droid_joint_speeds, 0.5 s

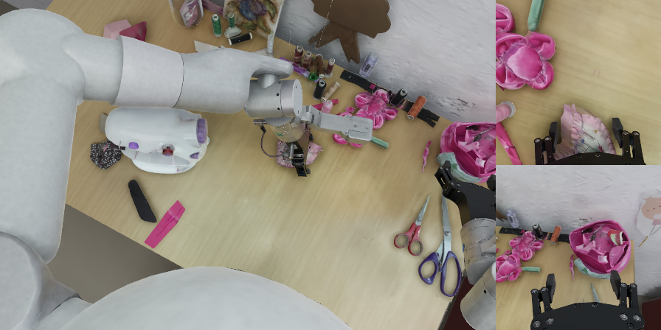R joints -8 31 -5 -126 47 54 -23, 458 -225 187, 80 13 -58, 16 -99 0, 71. L joints -75 27 111 -82 -66 39 -14, 426 41 21, 10 -33 -94, -94 -34 2, 69. Camera 125 26 905, 24 12 -96, 46 -89 0

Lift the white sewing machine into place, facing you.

[0.01, 0.09, -0.04, 0.00, 0.13, -0.06, -0.09, 0.00, -0.09, 0.37, -0.16, -0.40, 0.02, 0.05, 0.02, 0.57]
